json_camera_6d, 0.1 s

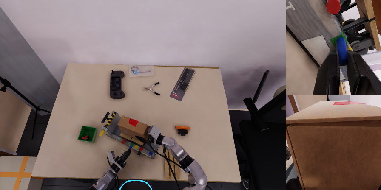R -15 191 937, -88 -27 39, 44 -75 49, 56. L -75 312 1010, 62 -65 44, 30 -33 -90, 12. Camera 1099, -1 -48 -88
{"right": {"position": [-0.015, 0.191, 0.937], "rotation": [-0.161, -0.603, -0.781, 0.444, -0.751, 0.488], "gripper": 0.056}, "left": {"position": [-0.075, 0.312, 1.010], "rotation": [-0.727, -0.687, 0.004, 0.303, -0.325, -0.896], "gripper": 0.012}}

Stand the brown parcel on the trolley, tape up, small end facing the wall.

{"right": {"position": [-0.021, 0.182, 0.935], "rotation": [-0.154, -0.571, -0.806, 0.452, -0.766, 0.456], "gripper": 0.049}, "left": {"position": [-0.075, 0.312, 1.010], "rotation": [-0.726, -0.688, 0.003, 0.304, -0.325, -0.895], "gripper": 0.000}}
